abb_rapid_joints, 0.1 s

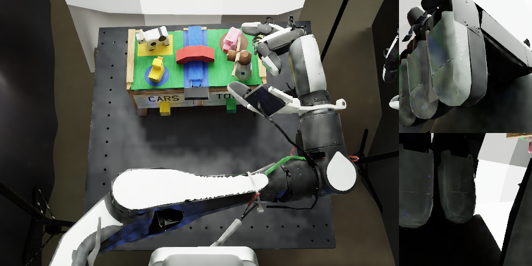R joints 1 -36 68 13 -25 -71, 459 -307 156, -10 68 -73, -99 -9 6, 30, tips 39 100 68, 41 44 74, 22 74 4, 36 74 -10, 49 73 -28. L joints 18 -132 103 116 87 31, 507 -52 190, 47 75 -47, 84 -22 49, 79, tips 22 -123 86, 20 -18 89, 23 -73 23, 39 -70 12, 57 -68 2. Camera 129 -10 839, 35 4 -94, 0 -100 -5
T_ROB_R: MoveAbsJ [0.7,-36.2,68.0,12.6,-24.7,-71.1], vmax, fine, tool0;
T_ROB_R: g_MoveTo 30.2;
T_ROB_R: Set_thumb [38.5,100.3,68.4];
T_ROB_R: Set_index [41.2,44.4,73.7];
T_ROB_R: Set_middle [22.2,74.2,4.1];
T_ROB_R: Set_ring [36.3,73.5,-10.4];
T_ROB_R: Set_little [48.7,72.9,-27.9];
T_ROB_L: MoveAbsJ [18.2,-131.7,102.6,115.9,87.4,30.6], vmax, fine, tool0;
T_ROB_L: g_MoveTo 78.6;
T_ROB_L: Set_thumb [22.0,-123.0,85.8];
T_ROB_L: Set_index [19.5,-18.3,88.9];
T_ROB_L: Set_middle [23.3,-72.7,22.9];
T_ROB_L: Set_ring [39.5,-70.1,12.5];
T_ROB_L: Set_little [56.8,-67.5,2.1];

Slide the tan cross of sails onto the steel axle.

T_ROB_R: g_MoveTo 36.6;
T_ROB_R: Set_thumb [38.6,99.6,68.2];
T_ROB_R: Set_ring [36.2,73.5,-10.5];
T_ROB_L: MoveAbsJ [16.1,-133.0,99.3,114.7,90.8,33.7], vmax, fine, tool0;
T_ROB_L: g_MoveTo 84.4;
